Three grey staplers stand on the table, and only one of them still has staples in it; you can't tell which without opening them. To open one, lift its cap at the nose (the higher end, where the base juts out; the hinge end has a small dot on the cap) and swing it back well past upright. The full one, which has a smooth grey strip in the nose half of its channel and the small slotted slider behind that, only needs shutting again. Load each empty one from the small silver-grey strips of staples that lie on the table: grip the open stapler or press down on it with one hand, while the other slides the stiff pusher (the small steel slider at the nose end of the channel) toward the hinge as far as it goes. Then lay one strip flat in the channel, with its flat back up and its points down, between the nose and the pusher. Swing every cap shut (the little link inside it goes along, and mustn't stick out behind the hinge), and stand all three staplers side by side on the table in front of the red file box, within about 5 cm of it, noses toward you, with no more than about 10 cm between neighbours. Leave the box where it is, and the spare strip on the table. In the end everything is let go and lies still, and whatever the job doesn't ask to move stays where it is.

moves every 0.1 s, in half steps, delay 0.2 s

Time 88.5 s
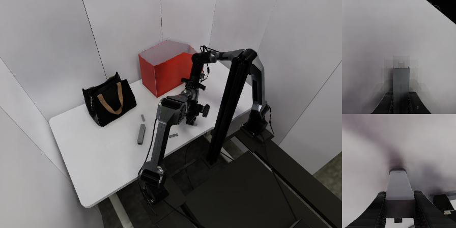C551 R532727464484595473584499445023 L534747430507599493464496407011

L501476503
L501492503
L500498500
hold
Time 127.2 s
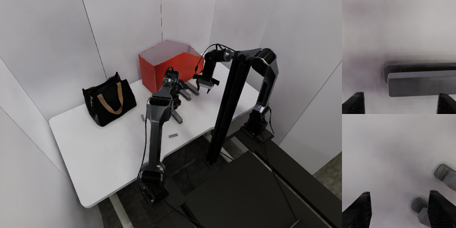C551 R549721470490599494407493537049 L506733453500600506545505411059

R488500530494518498500 L501510498498546503500
R488498530494518498500 L499510497498548503500
R490498527496516500500 L500512496498542503500
R491498522496514500500 L500512496496536502500
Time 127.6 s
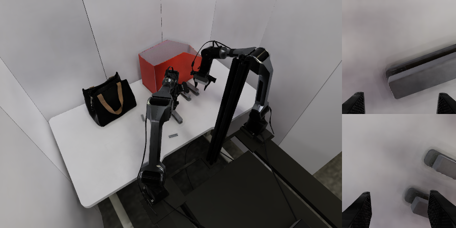C551 R546722476491599493411495546049 L506733453500600506516506401059

R493498519497512501500 L500512496496530502500
R494498517497512501500 L500512496496528502500
R494498517497512501500 L502510497496526502500
R494498517497512501500 L502512497496526502500
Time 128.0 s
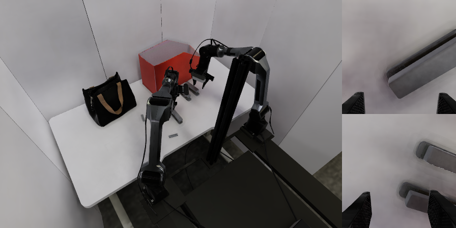C551 R545722480491599492414496550049 L506733453500600506499506400059

R496498514497510501500 L502512497496520502500
R499498509492552497500 L503512495497560505500
R501498503487594494500 L502512494497600508500
R502498501484628492500 L503510495498634511500
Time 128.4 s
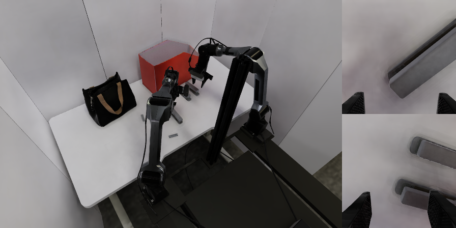C551 R544722482491599491416497554049 L506733453500600506486506401059

R499498502483638489500 L502510497498644511500
R502498501488598492500 L503512495497602508500
R502498501493554496500 L503512495495556504500
R502498501498518499500 L504512493494518501500
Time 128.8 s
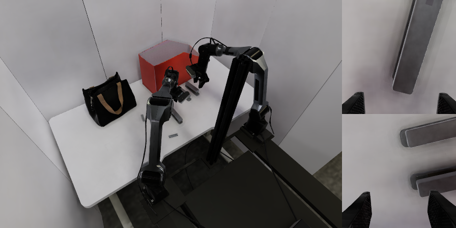C551 R544722482490599490466506594049 L505733453501600507427505432059

R502498501500506500500 L504512493494506501500
L503512492494504501500
L505512492496504500500
L504510493
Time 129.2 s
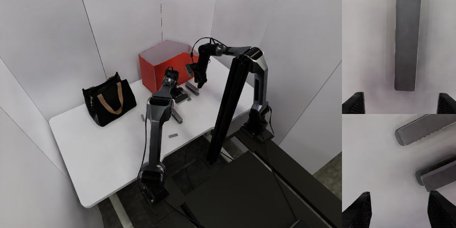C551 R544722482490599490480508598049 L505733453501600507418504444059

L503508495
L503506495
L503504495
L503502495
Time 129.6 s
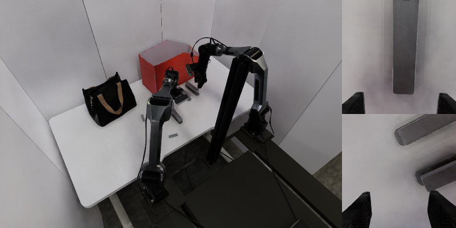C551 R544722482490599490480508598049 L505734453500600506417504445059

L502502497
hold
hold
hold
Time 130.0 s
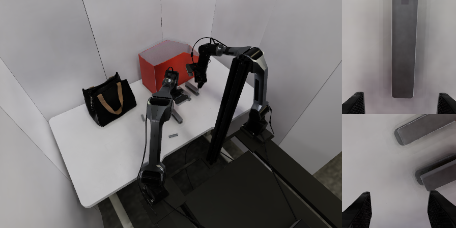C551 R544722482490599490481508598049 L506735452501600505417503445059

L511512486496500502500
L522524469492500502500
L525540464492498502495
L520544472493498503495
L514540485497496501500
L509528496
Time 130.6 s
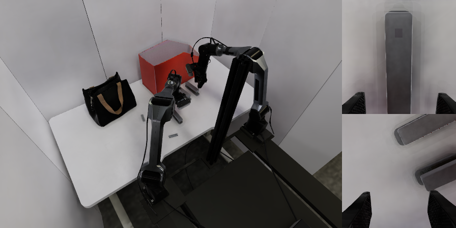C551 R544722482490599490481508598049 L509739446499600498416499446056

L503528502
L502526504
L501526506
L501524506
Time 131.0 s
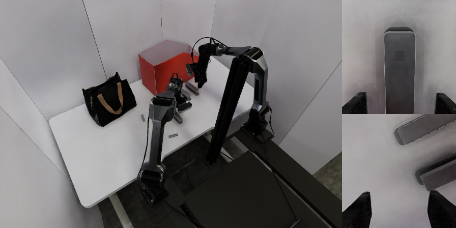C551 R544722482490599490481508598049 L510744444499600497416498446055

L500516507
L500516507
L500516507
L500518507
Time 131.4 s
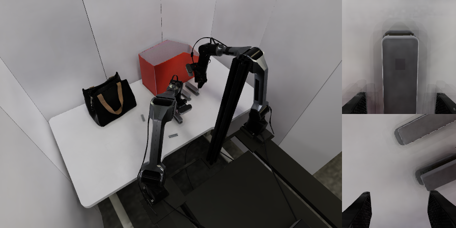C551 R544722482490599490481508598049 L510747444499600497416498446055

L498516506
L498512506
L498508506502498501485
L498506506502498501485
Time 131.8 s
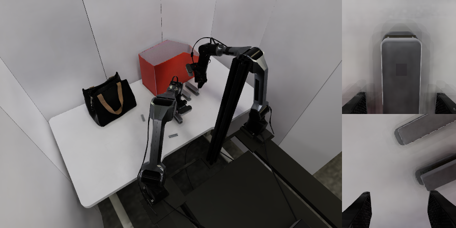C551 R544722482490599490481508598049 L510749444499600497416498446055

L498504506502498501492
L498502506
L497502508
L498502506
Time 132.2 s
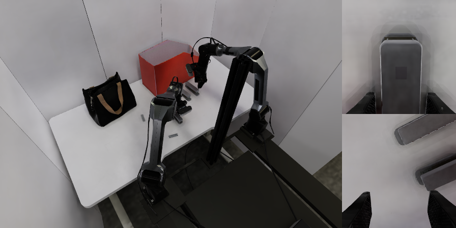C551 R544722482490599490481508598049 L510750444499600497416498446040

L498502506502498501460
L498502506502498501460
L498502503502500501474
L499502502502500501475
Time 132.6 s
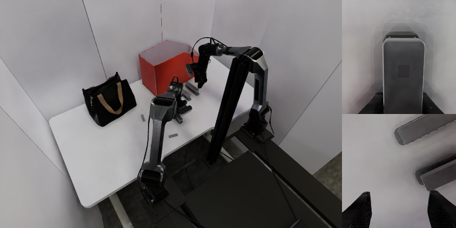C551 R544722482490599490481508598049 L511750444499600497417498445026

L499502502500500500475
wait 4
L500488500
L498474499
L500454500
L500434500
L500440500503452499490
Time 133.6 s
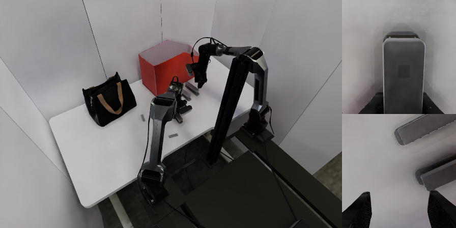C551 R544722482490599490481508598049 L511750444499600497417498445026

L500450500503406499490
L502462501503370499490
L501470498503358499490
L502470501503354499490
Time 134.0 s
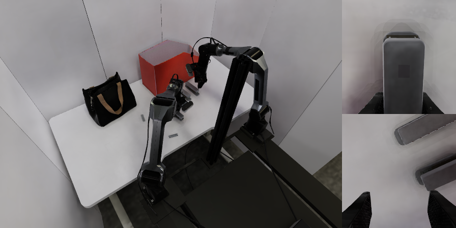C551 R544722482490599490481508598049 L510746445499600497436496423026

L502470501503354499490
L500472500503354499490
L500472500503352499490
L508472488503382499490
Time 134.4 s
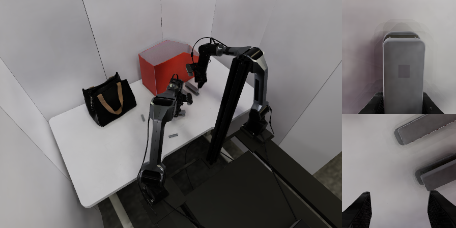C551 R544722482490599490481508598049 L511745445498600496512497401026

L517474477503414499490
L522480473503438499490
L528486475506446499490
L522494488507462497490
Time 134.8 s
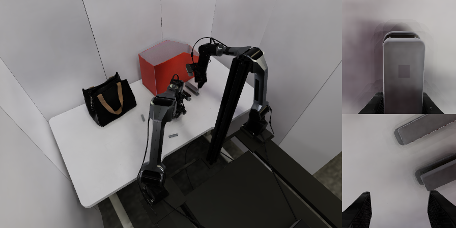C551 R544722482490599490481508598049 L511745444498600495566497425026

L515496495508478498490
L511496502507490497490
L508492503507494497490
L507492504506498499490
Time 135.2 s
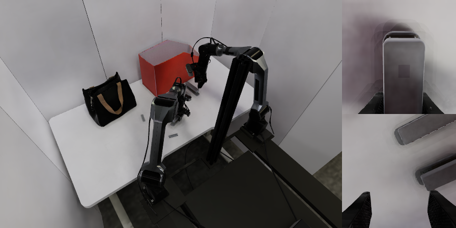C551 R544722482490599490481508598049 L514748440498600494582499442026

L508496503
L508498503
L506500502
L504502500
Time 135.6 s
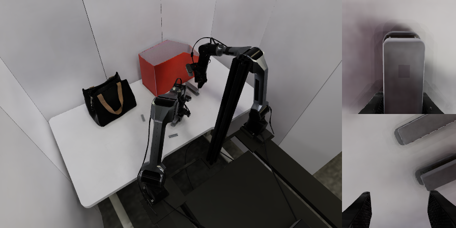C551 R544722482490599490481508598049 L514749440498600495583499444026

L504502498501500498519
L504500498501500498519
L502500497501500498515
L504496498
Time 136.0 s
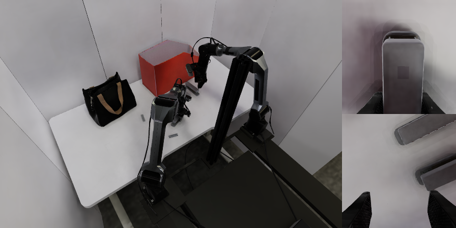C551 R544722482490599490481508598049 L515749441498600497583500444028

L504494498
L503494499
L501496498
L501496498
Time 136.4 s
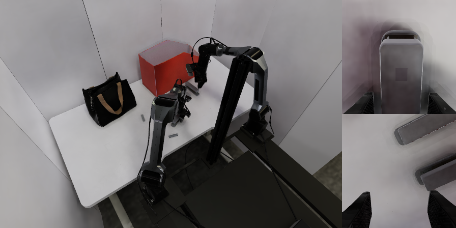C551 R544722482490599490481508598049 L515750440498600497583500444043

L501496498
L503496499
L502496501
L502496501
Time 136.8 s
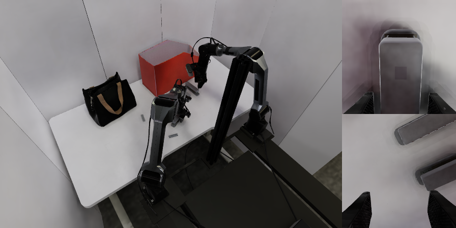C551 R544722482490599490481508598049 L515750440498600498583500444043

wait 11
R490500486502494501500 L501470498
R479500470503486502500 L501442498
R481500474498534499500 L498420496506500494500
R483500482492578495500 L495416492514500490500
R492500495492578495500 L495444490511500490500
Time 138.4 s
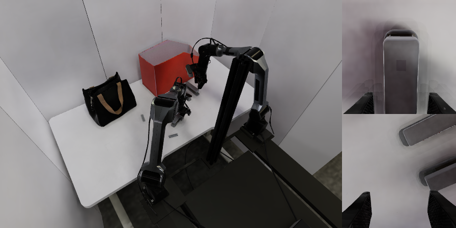C551 R543722480491599490480508598049 L515744441499600499583500444043

R496500500491594492500 L485470479517500487500
R496500500489608491500 L478488474526500481500
R496500500488622490500 L475498472533500478506
R498500499488614490500 L477500481533498478506
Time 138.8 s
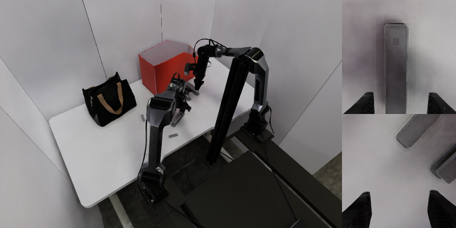C551 R542722479490599490526513596049 L515733438505600507582500443043

R498500499489594491500 L481504485529498480500
R498500496493558493500 L485504493520498487500
R497500498496546495500 L487504494518500490500
R497500498496544495500 L487504494515500491500
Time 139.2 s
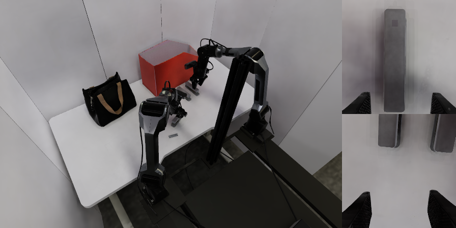C551 R542722479490599490577514562049 L512733433517596522583499444049

R497500498494548494500 L486506491515500491500
R497500498494550494500 L485508490515498491500
R497500498494550494500 L485508490515498491500
R497500498496540495500 L485506493514498492500
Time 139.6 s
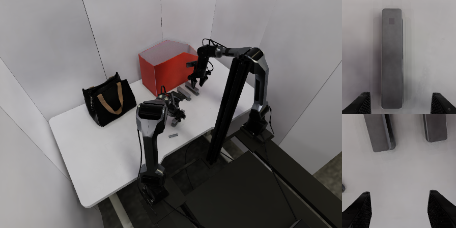C551 R542722479489599490589514543049 L511733432522593529582499443049

R497498498498524496500 L489504498509498496500
R498498496498508499500 L490504501506498499500
R498500496 L492504502
L490504501
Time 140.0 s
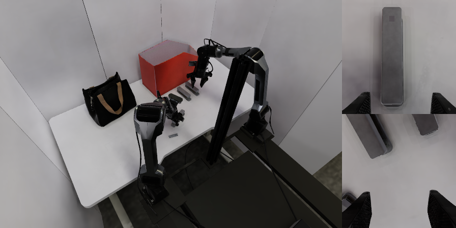C551 R542722479489599491597512519049 L510733430526590535582498442049

L490506501
L490506501
L493504500
L496504500
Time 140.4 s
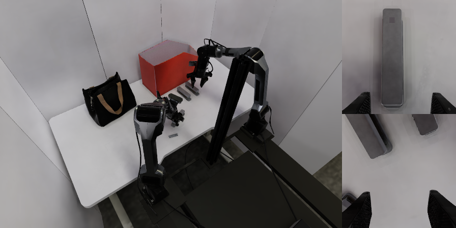C551 R542722479489599491598512518049 L510733430527589536582499442049

hold
hold
hold
hold
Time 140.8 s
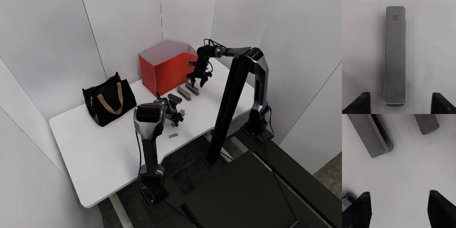C551 R542722478489599491597512519049 L509733430526589536582499443049

R500500500499500497500 L501522506499498502500
L500544512499496502500
R499498502498510496500 L500546512
R501500503496522495500 L501536506
R501502503496532495500 L501522503
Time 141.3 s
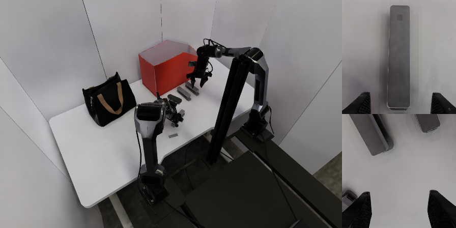C551 R542721478490599490597512520049 L509736432525589537583500444049

R501506503496536495500 L502518501
R501506503495538497500 L502518501
R501506503495538497500 L500518500
R501506503495538497500 L500518500
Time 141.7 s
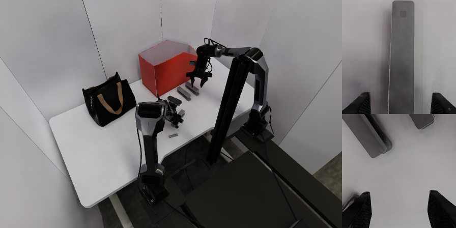C551 R542721478490599490599510505049 L509739432525589537583500445049

R501506503495538497500 L500518500
R501506503490572494500 L502522501
R501506503485606490500 L501524503
R499506502488588492500 L500518500497500501468
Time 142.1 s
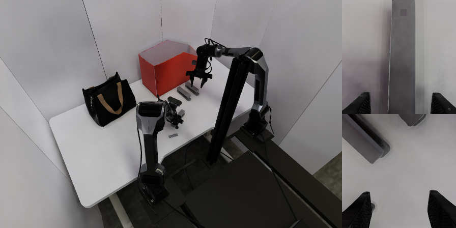C551 R542721478490599490598508484049 L509741433525589537583500445049

R500506500492552495500 L500512500497500501468
R500504500497518498500 L500508500500500500481
R500504500498506499500 L500506500500500500495
R500504500 L500506500499500502495
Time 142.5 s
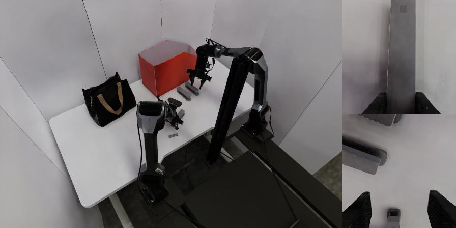C551 R542721478490599490585503447049 L509743433525589537583500445022

R500504500 L498508499497500501495
R500504500 L500494500485500509505
L502482501472500518500
L502474501466500524500
